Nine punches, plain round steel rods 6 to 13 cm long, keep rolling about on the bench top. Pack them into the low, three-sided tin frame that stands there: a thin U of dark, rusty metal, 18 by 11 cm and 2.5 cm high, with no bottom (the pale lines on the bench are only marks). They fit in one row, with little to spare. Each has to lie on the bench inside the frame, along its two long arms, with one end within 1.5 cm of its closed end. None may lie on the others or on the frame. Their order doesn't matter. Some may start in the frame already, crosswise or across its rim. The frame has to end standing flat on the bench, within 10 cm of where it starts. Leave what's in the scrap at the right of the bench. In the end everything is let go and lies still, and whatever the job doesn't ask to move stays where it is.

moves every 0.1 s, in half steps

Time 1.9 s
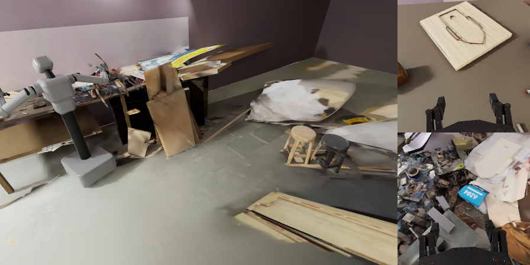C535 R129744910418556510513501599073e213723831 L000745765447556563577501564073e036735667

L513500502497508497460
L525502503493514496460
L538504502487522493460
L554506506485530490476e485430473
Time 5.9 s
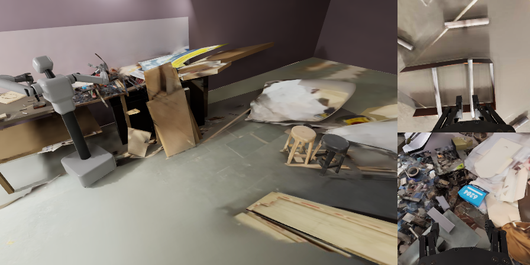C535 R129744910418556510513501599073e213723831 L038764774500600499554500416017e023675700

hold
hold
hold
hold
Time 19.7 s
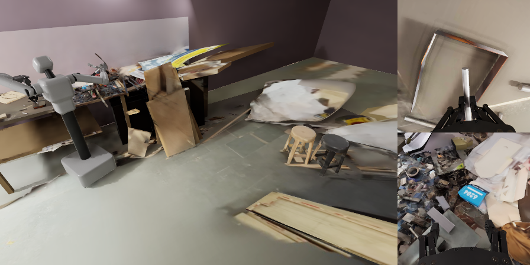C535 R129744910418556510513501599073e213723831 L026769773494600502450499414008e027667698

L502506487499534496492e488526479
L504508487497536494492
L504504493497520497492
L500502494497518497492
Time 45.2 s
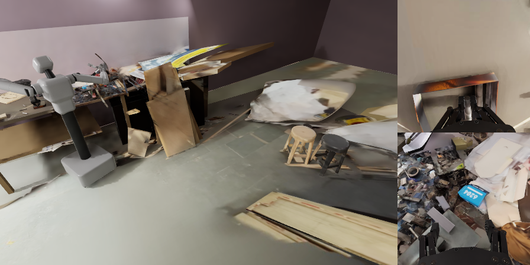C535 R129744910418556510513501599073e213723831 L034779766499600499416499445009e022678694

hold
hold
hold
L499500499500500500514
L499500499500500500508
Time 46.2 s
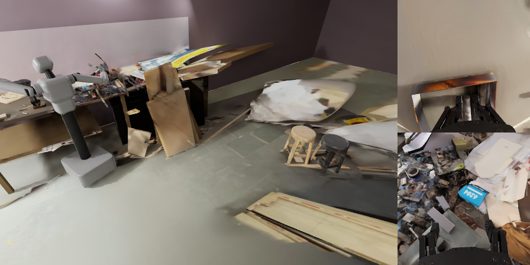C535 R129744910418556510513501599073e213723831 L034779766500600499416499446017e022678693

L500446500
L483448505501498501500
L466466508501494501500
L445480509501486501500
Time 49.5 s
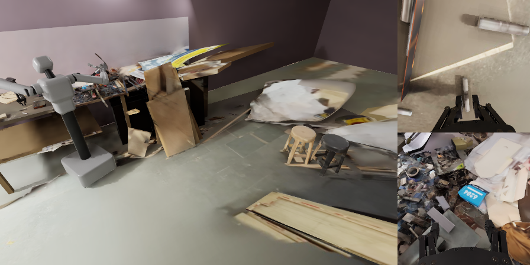C535 R129744910418556510513501599073e213723831 L000776772499600499445499417017e020681702

L501514501
L501514501
L501514501
L501508501e496516499
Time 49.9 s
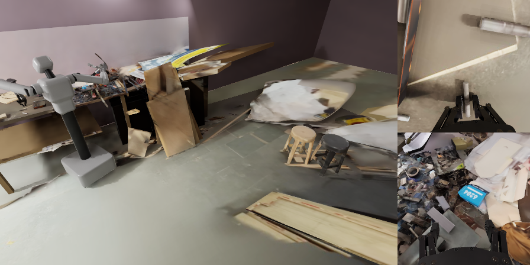C535 R129744910418556510513501599073e213723831 L000779772499600499444499417017e020683703

Le497512497
hold
hold
hold
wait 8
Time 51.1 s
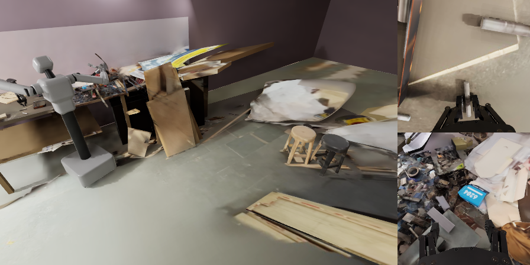C535 R129744910418556510513501599073e213723831 L000779772499600500445499417016e020684702

L499504499500498500483
L499504499500498500483
L499500499500500500493
L499500499500500500494
L499500499500500500494
L499484499
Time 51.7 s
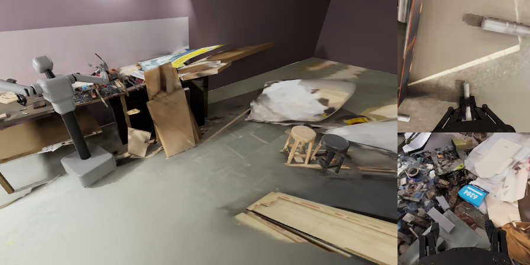C535 R129744910418556510513501599073e213723831 L000779772500600500445499416007e020684702

L499468499
L511456503500502500494
L525454503500506500494
L548464501500514500494
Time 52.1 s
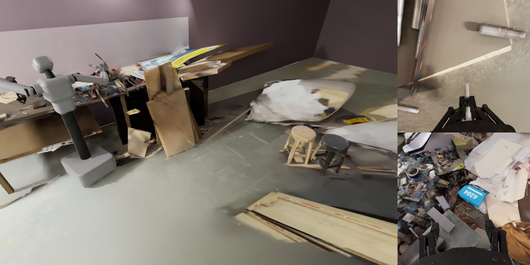C535 R129744910418556510513501599073e213723831 L000772771500600499443499418007e021680700

L565476498501518501494
L572482500501518501494
L574488501500518500494
L574492501500520500494
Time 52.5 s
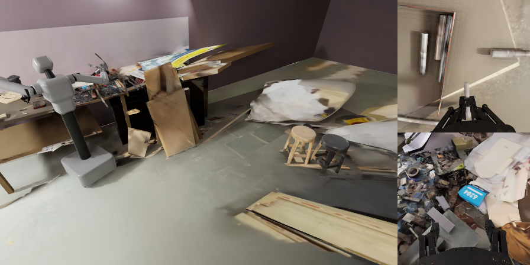C535 R129744910418556510513501599073e213723831 L008769770500600499433499426007e022677696

L575496500500520500494
L545496501500512500494
L544498499500512500494
L561500499503514500494e507482499
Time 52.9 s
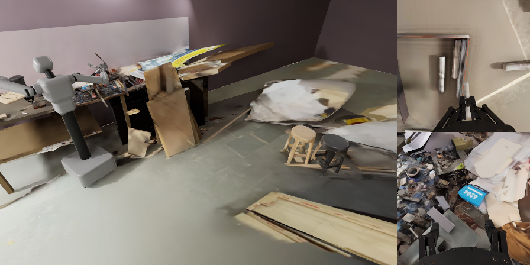C535 R129744910418556510513501599073e213723831 L019770770500600499426499433007e023675695

L569502500503516500494e507482502
L542502498499512501494
L537502500500510500494
L538500502500510500494
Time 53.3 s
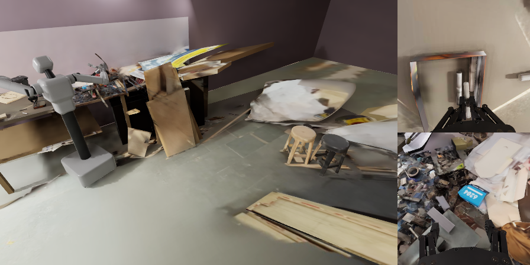C535 R129744910418556510513501599073e213723831 L028771769499600499422499438007e024673695

L538498502500510500494
L530498502501508501494
L524498502501506501494
L521498502501506499494
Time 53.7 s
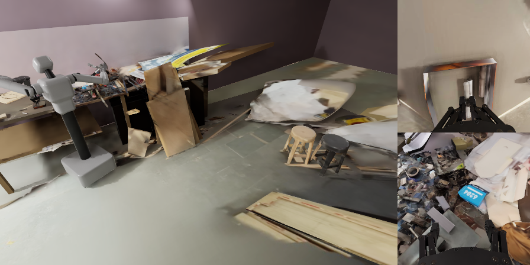C535 R129744910418556510513501599073e213723831 L034771769499600499418499442007e024673696

L518498502
L518498502500504500494
L518498502500506500494
L516498502
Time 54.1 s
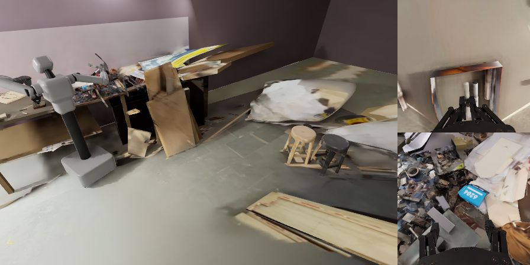C535 R129744910418556510513501599073e213723831 L037771769500600499417499445007e024673697

L510498502
L506498503
L506496503
L504496504e504490504
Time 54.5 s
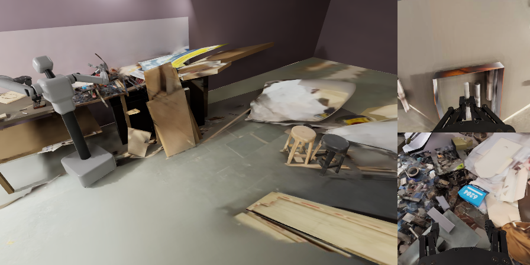C535 R129744910418556510513501599073e213723831 L038771769500600499416499445007e024672697

L501498501
hold
hold
hold
L501516499
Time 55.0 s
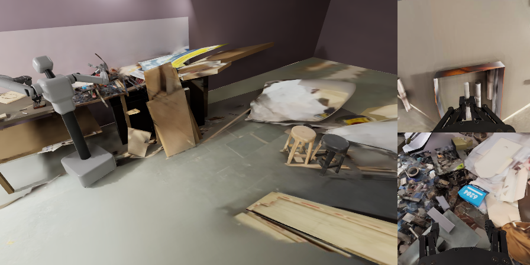C535 R129744910418556510513501599073e213723831 L038771769499600499416499446007e024672697

L500530497
L504524496
L504520496
L504522496
